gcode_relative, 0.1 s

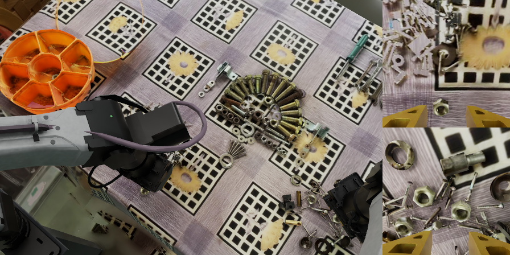R 413 -249 48, 5 1 -100, -39 -92 -3, 26. L 251 83 60, 12 -9 -99, 9 -99 10, 28. Camera 154 -91 749, 29 23 -93, 61 -79 0

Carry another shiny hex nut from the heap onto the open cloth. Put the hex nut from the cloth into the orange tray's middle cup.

T1 G91 G1 X-0.3 Y0.0 Z-1.3 A0.0 B0.1 C0.0 S25.5
T2 G91 G1 X-0.1 Y0.1 Z-1.7 A0.3 B0.2 C0.0 S28.4
